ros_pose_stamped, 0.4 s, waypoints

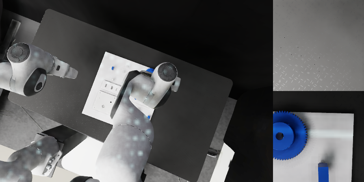R 562 -202 91, -3 -1 -100, 2 -100 1, 37. L 449 268 142, -1 -1 -100, 0 -100 1, 28. Camera 448 -132 910, 4 2 -100, 35 -94 0
right_pose: {position: {x: 0.5625, y: -0.2020, z: 0.0905}, orientation: {x: 1.000, y: 0.010, z: -0.014, w: 0.004}}
right_gripper: {position: 0.0366}
left_pose: {position: {x: 0.4494, y: 0.2676, z: 0.1417}, orientation: {x: 1.000, y: 0.002, z: -0.003, w: 0.003}}
left_gripper: {position: 0.0280}

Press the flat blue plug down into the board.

right_pose: {position: {x: 0.5398, y: -0.2099, z: 0.0989}, orientation: {x: 1.000, y: 0.031, z: -0.004, w: 0.001}}
right_gripper: {position: 0.0380}
left_pose: {position: {x: 0.4495, y: 0.2677, z: 0.1418}, orientation: {x: 1.000, y: 0.002, z: -0.003, w: 0.003}}
left_gripper: {position: 0.0297}
